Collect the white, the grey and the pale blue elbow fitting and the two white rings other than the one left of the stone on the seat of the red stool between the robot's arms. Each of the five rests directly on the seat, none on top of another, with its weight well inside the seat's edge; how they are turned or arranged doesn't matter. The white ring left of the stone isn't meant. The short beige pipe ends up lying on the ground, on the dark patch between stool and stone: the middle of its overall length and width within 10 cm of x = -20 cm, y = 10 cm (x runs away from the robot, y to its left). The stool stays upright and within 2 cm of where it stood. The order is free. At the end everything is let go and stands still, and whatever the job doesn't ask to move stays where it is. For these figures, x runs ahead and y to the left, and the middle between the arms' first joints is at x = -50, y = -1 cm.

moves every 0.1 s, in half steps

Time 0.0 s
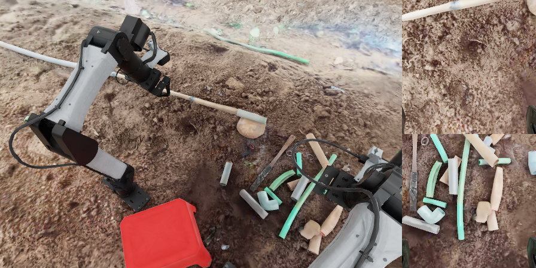C555 R585630295526589538581502441098 L463631387528590534581497441098

R515510521500494497500
R530522542501488494500
R553542578499476491492
R564558599497466490492
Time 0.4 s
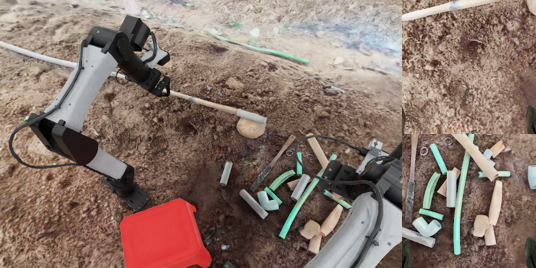C555 R592634304527587541584499446093 L463631387528590534581497441098

R569566620496456488489
R566570630497452485493
R567566634498448484490
R573554637502448482493
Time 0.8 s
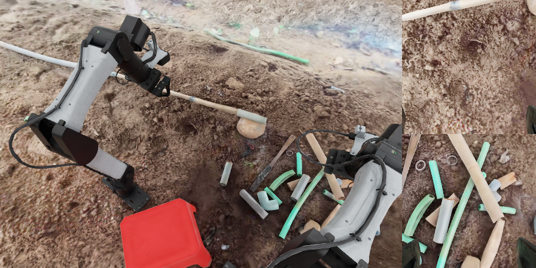C555 R605649325523587543594493466079 L463631387528590534581497441098

R579544638505448479490
R581540641506448478493
R575552636505450479491
R573564632504452482494
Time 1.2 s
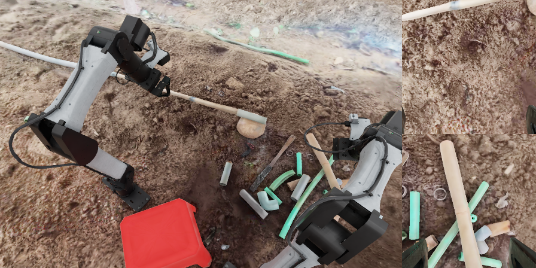C555 R620661346519586548598485488067 L463631387528590534581497441098

R550584602499460491500
R534598574493468500500
R518580539492480503500
R517556520497490502500
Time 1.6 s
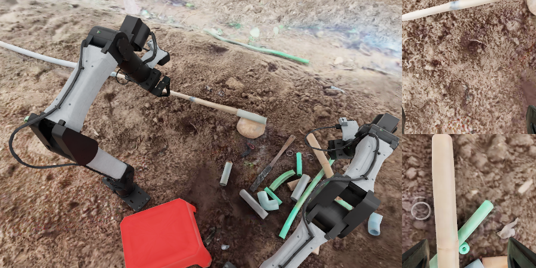C555 R626680355511589543599487501066 L463631387528590534581497441098

R509516513502494499500
R509492513506496498500
R508484514508496497500
R507488513506496498500
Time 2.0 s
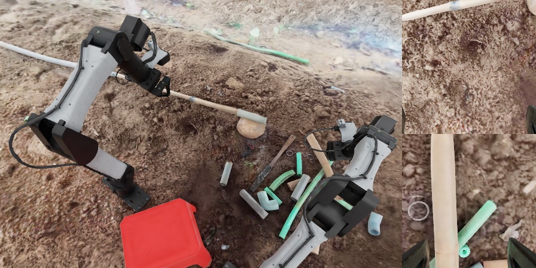C555 R626681355511590543599487502066 L463631387528590534581497441098

R505490514506496498500
R505490514506496498500
R504492512504496499500
R504492512504496499500
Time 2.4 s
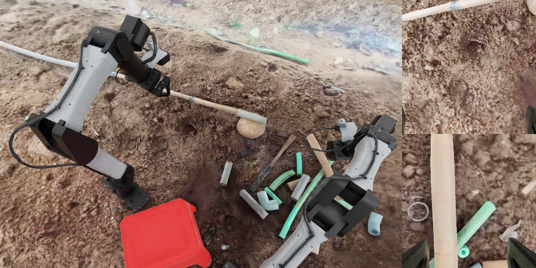C555 R627681355511590543599487503066 L463631387528590534581497441098

R504494512504496499500
R503496510504496499500
R503496510504496499500
R503496510
R503496510
R503496510
R503496510
R503496510
R501496509
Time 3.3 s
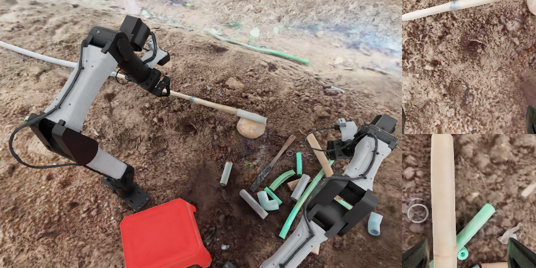C555 R627681356510589544599487504066 L463631387528590534581497441098

R500496507
R501496504
R502496503
R502498503
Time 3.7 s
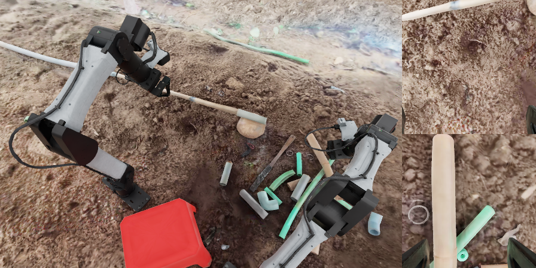C555 R627680357510589545599487504066 L463631387528590534581497441098

hold
hold
hold
R488510487488500501500
R476522470478500503500
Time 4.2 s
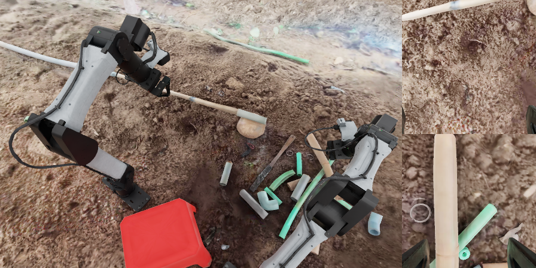C555 R626681355508590542599489504066 L463631387528590534581497441098

R478528466475502503500
R483530473476502500500
R487528482482500498500
R495528489486500498500
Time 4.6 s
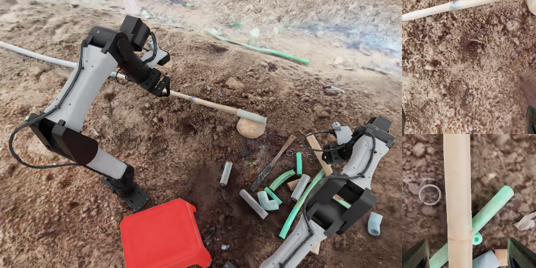C555 R623684352506594534600492505066 L463631387528590534581497441098

R499520491490500497500
R500520493492500499500
R498516494493500500500
R498514494494500499500
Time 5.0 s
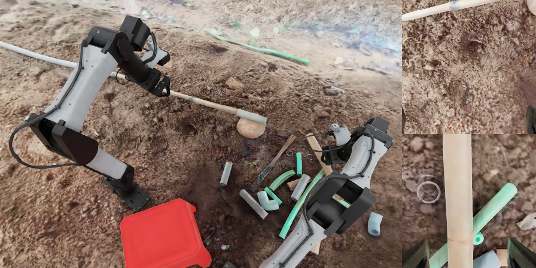C555 R623686351505595532600492506066 L463631387528590534581497441098

R499508496
R499502496
R499502496
R499502496
R499502496
R499502496
R499504496
R499502496
R499502496
R499502496
R499502496
R497516495493500500500
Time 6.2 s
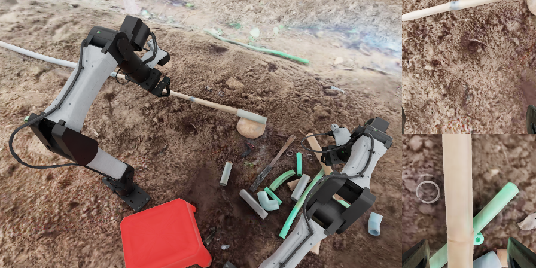C555 R623687351506595532600492505066 L463631387528590534581497441098

R495530493491500501500
R494542495490500503500
R491550494489500505500
R491550494489500505500
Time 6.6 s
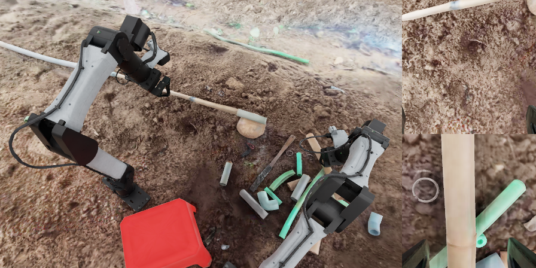C555 R623690351505596529600493506066 L463631387528590534581497441098

R490548493489500505500
R493540493491500504500
R493534493493500505500
R493530493493500505500
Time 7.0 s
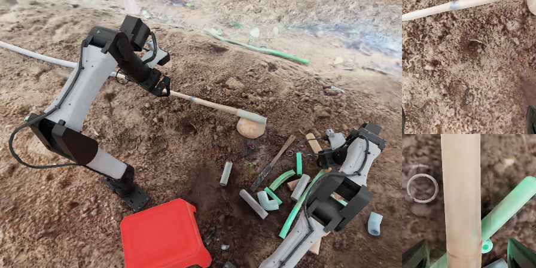C555 R622695350503596526600495506066 L463631387528590534581497441098

R493528493493500505500
R494526495495500503500
R494520495
R494516495
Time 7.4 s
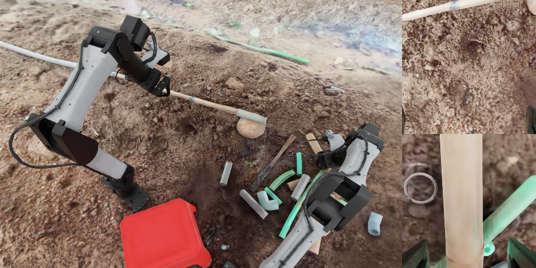C555 R622697350502597525600496506066 L463631387528590534581497441098

R494514495
R494512495
R495512496
R495512496
R495512496
R495512496
R495512496
R495512496
R495512496
R495512496
R495512496
R495506496
R496502498
R496502498497500500460
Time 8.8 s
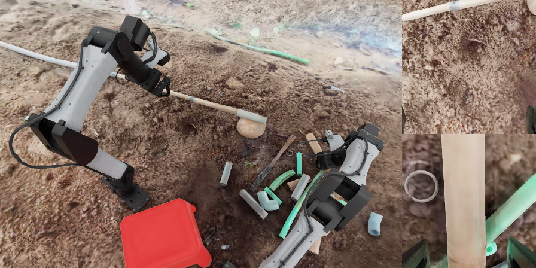C555 R622697350502597525600497506055 L463631387528590534581497441098

R497502500499500498460
R498500501499500498460
R497500500498500501471
R497500500500500500472
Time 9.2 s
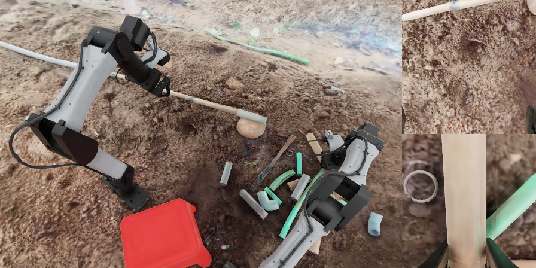C555 R622697350502597525600496506030 L463631387528590534581497441098

R497500500500500500472
R500468503504500495490
R502438506509500491490
R505404507515500487490
R507372510520500483490
R507346510525500480490
R506338508526500479490
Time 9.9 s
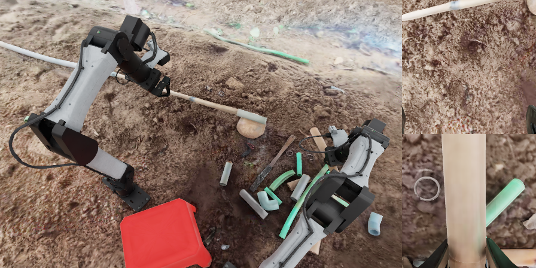C555 R623687351507595530599491506030 L463631387528590534581497441098

R502356506523500481490
R500380503520500483490
R498438501511500492490
R498486501502500499490
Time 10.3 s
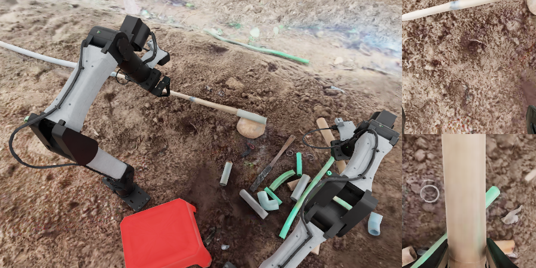C555 R623677351512593535599486505029 L463631387528590534581497441098

R497496500
R497494500
R498494501
R498494501
R498494501
R498494501
R498494501
R498494501
R498494501
R498494501
R500494503
R500494503
R500494503
R485472503
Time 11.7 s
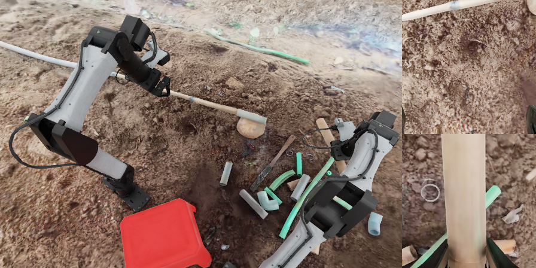C555 R622677351511593535599486505029 L463631387528590534581497441098

R471452504
R437424508
R409400511507502495490
R372404503508502497490
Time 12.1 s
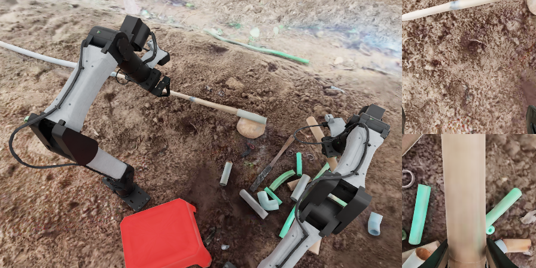C555 R611672352508594532599489509029 L463631387528590534581497441098

R352418495509502499490
R344448491506504501490
R343474487502506503490
R344490488500506503490
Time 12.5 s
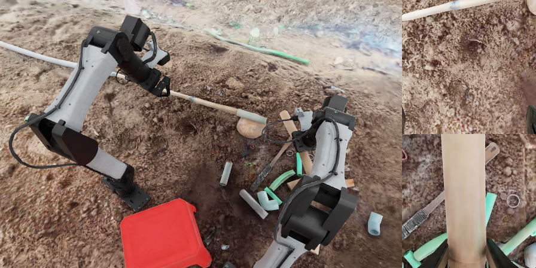C555 R586667353505594534599490513029 L463631387528590534581497441098

R345492490501508502490
R349492495504508502490
R353492497504510502490
R357498499504512502490
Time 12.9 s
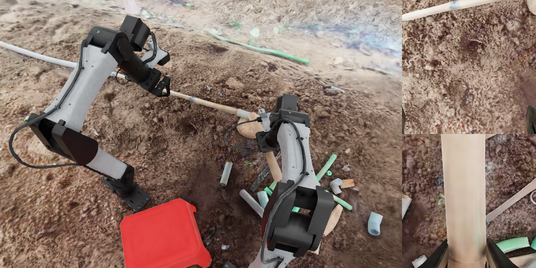C555 R554670354501595531598493518029 L463631387528590534581497441098

R356504502504512502490
R357510504504514502490
R360514507504514502490
R363520512504514502490
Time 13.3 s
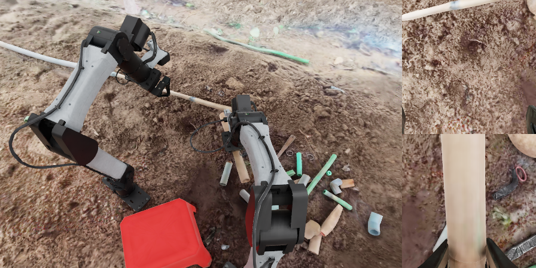C555 R526672356499595532598494520029 L463631387528590534581497441098

R366536515500514503490
R381560519498514501490
R393566525501514502490
R430572523504514499490
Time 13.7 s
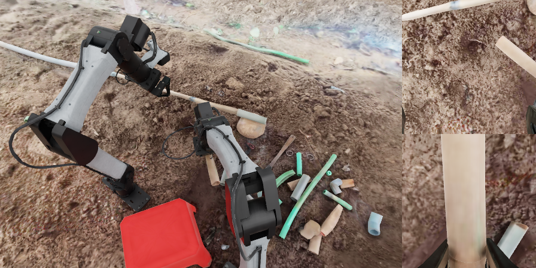C555 R504683357498596530598496521029 L463631387528590534581497441098

R461576521504514499490
R490582510503514498490
R505596494498512497490
R511586487495508493490
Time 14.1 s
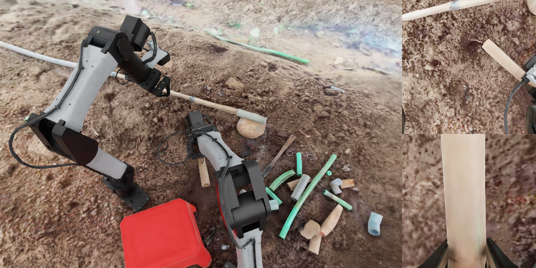C555 R499696361497594533598497517029 L463631387528590534581497441098

R512568486495506493490
R510546490498506497490
R510536493499506496490
R510528490498506497490
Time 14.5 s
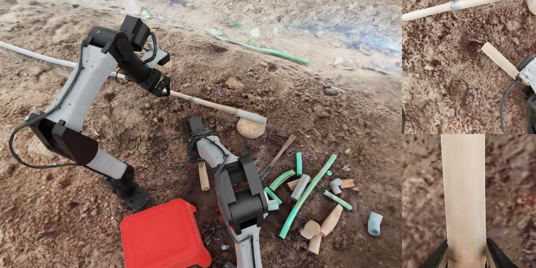C555 R499702360498595532599497517029 L463631387528590534581497441098

R510522490498504497490
R510516490
R510514493
R509514491
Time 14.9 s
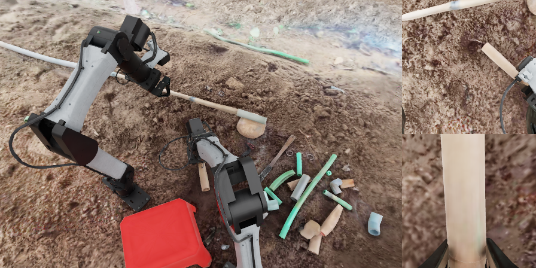C555 R499703360498595532599496517029 L463631387528590534581497441098

R510514493
R510514493
R510514493
R510514493
R510514493
R510510493
R507506495
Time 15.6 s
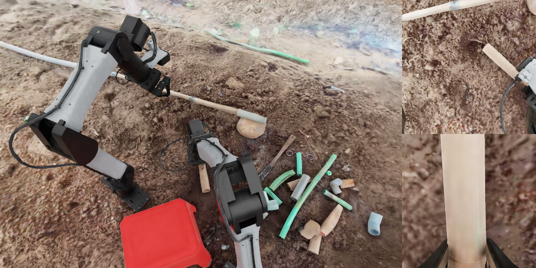C555 R500704359499595531599496516029 L463631387528590534581497441098

R506502498
R504502499
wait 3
R503500500500502497520
R503500500502502499520
R501498502500502500516
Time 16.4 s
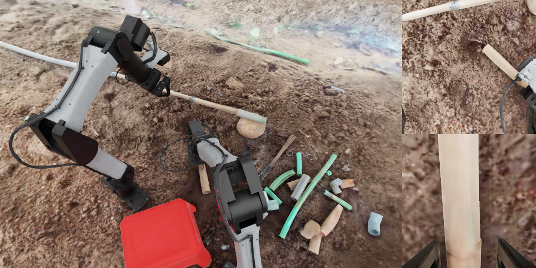C555 R500704359500595532599495515048 L463631387528590534581497441098

hold
hold
hold
R500472503506500501500
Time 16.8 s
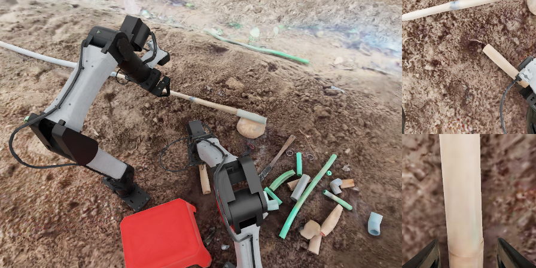C555 R500705359500595532599495515048 L463631387528590534581497441098

R497446507512500503500
R496394515525500507500
R496344522535502512500
R536338526536522516500
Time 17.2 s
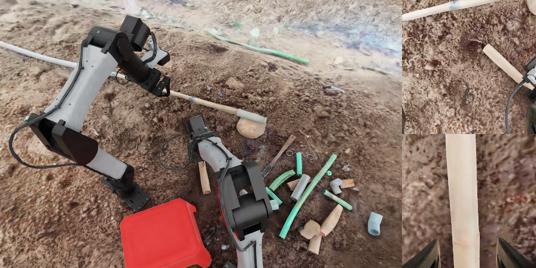C555 R500693361497592540599497514048 L463631387528590534581497441098

R577362521530544521500
R616416511516562523493
R637454503507572524493
R636470498503574525493
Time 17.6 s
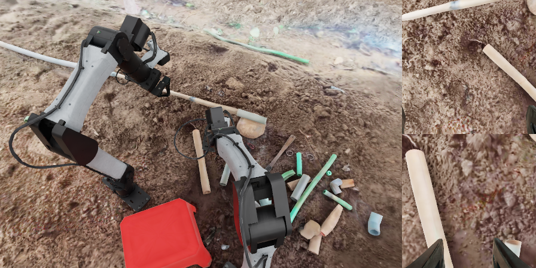C555 R517683364502588547598507483041 L463631387528590534581497441098

R632466499504574527500
R630458500507574527494
R629450501509574526500
R632444506511576526494
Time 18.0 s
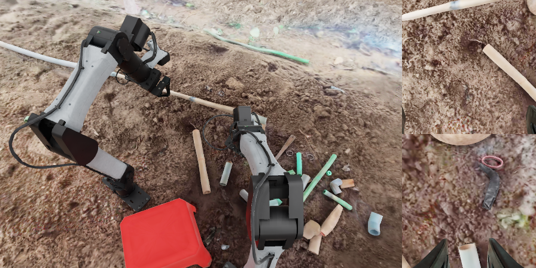C555 R540684362511591540582514445033 L463631387528590534581497441098

R636436516514578527500
R636442518514576527494
R630458517513574528500
R624476515508572529495
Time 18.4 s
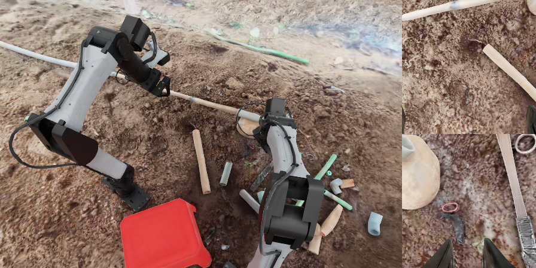C555 R563677363517591537551524417026 L463631387528590534581497441098

R621480512507572530500
R623482513507574527494
R624484515509574526495
R605514513503566525500
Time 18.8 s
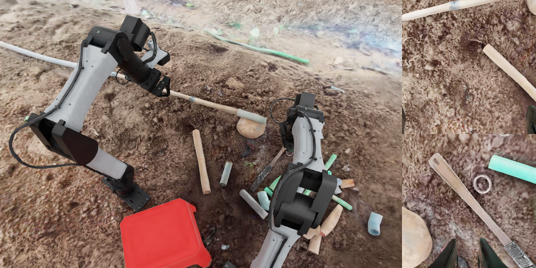C555 R582677363518594529517526405020 L463631387528590534581497441098

R589544510496556525500
R545558512492534520500
R514554517495518513500
R498522514500508507500
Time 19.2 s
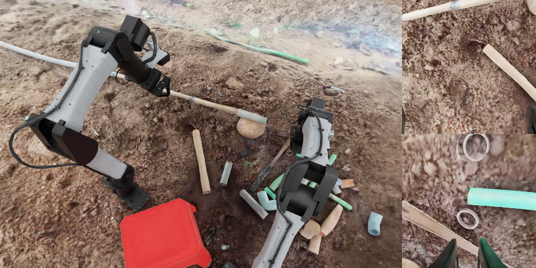C555 R593689363514598517491518402019 L463631387528590534581497441098

R498494514505504504500
R498482514508500501500
R498482514507500503500
R498484511506498501500
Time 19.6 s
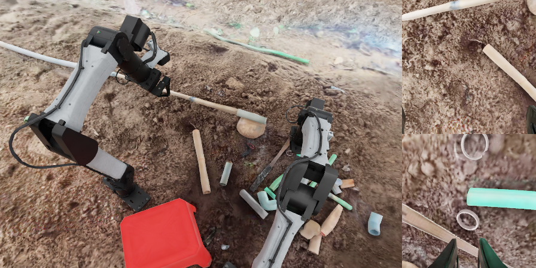C555 R593689363514598517489519402019 L463631387528590534581497441098

R498484511506498501500
R498486511
R498486511
R498486511
R498488511
R498488511
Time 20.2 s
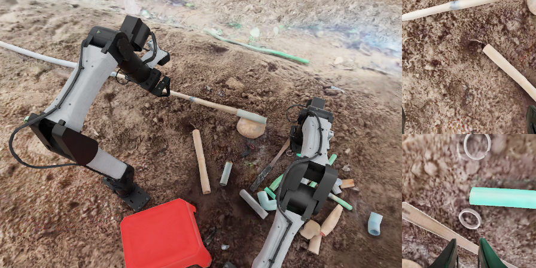C555 R593688364514597518489519402019 L463631387528590534581497441098

R499490508
R499492508
R497492507
R499492506
R499494506
R499494506
R499494506
R499494506
R499494506
R498496504
R498494504
R498496504
R498494504
R498494504
R498508504501500502500
R498520504497500502500
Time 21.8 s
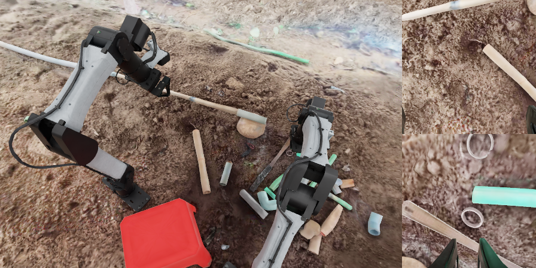C555 R593688364513597518489520403019 L463631387528590534581497441098

R500528503
R498534501495500503500
R497526500495500503500
R497518502
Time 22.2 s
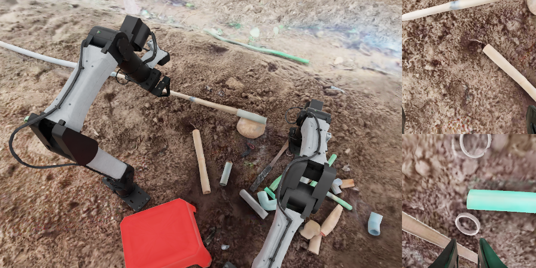C555 R593692364512598516489517402019 L463631387528590534581497441098

R498510504
R498502504
R499498506
R498498504
R499498506
R498498504
R498498504
R498498504
R498498504
R498498504
R498498504
R500498503
R500498503
R498514501498498501500
R497530500495498503500
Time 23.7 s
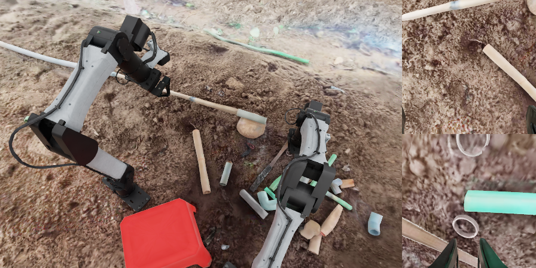C555 R592694364511598515489516402019 L463631387528590534581497441098

R496544498491498504500
R495550496491498504500
R497538495492498503500
R497528495495498503500
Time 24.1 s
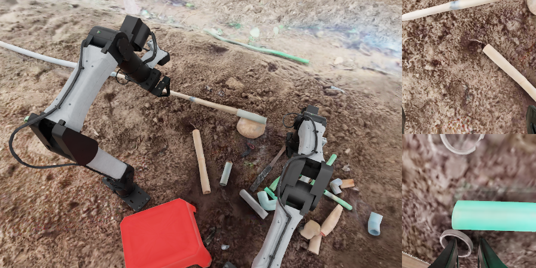C555 R592701363509599510488511401019 L463631387528590534581497441098

R497520495495498503500
R497522495495498503500
R497522495
R497522495
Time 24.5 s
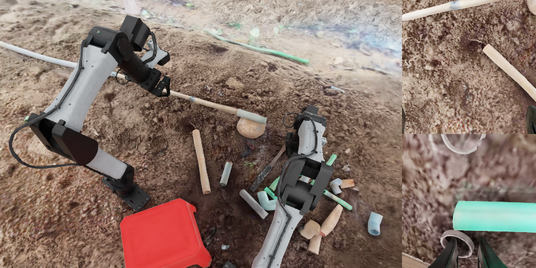C555 R592701364509599510488511401019 L463631387528590534581497441098

R497516495
R497512495497500502500
R498512497
R497512495
R497512495
R497512495
R497512495
R497512495
R497512495
R497512495
R497512495
R497512495
R497512495
R497512495
R497512495
R497512495498498501495
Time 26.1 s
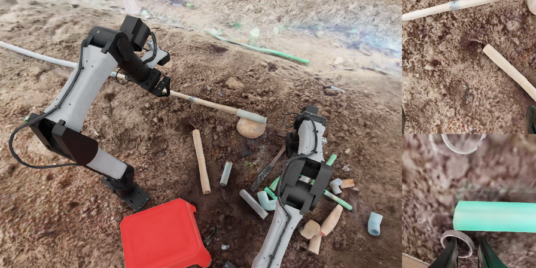C555 R592701364509599510488511401018 L463631387528590534581497441098

R497512495498498501495
R498512494497500502493
R498512494497500502494
R499510496498500501495
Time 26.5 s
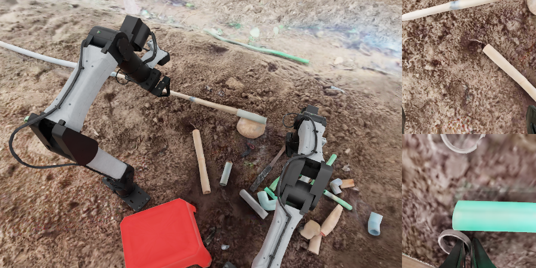C555 R592701364508599510488511401008 L463631387528590534581497441098

R499510496497498500495
R499510496497498500495
R499510496497500500495
R499510496497500500495
R499510496497500500496
R501480502503500498506
R505448507511500495500
R505424511516500491500
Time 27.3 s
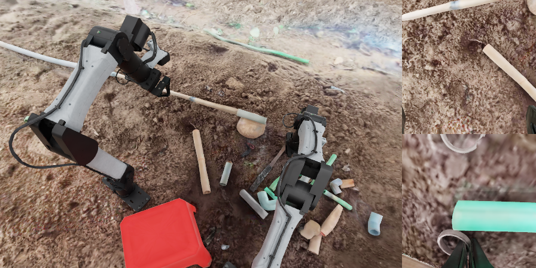C555 R592701364508599510488511401006 L463631387528590534581497441098

R507398513520500490500
R508376514525500487500
R508360514527500486500
R508370511525500487500
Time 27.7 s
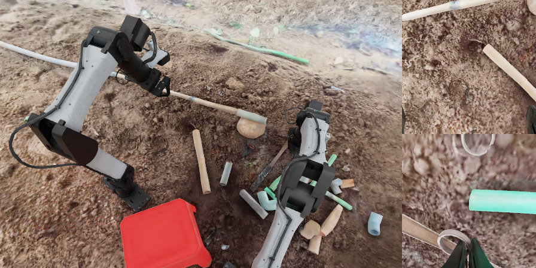C555 R593692365511598517489518402006 L463631387528590534581497441098

R506390508521500488500
R502444503510500493500
R502486499503500498500
R502486499
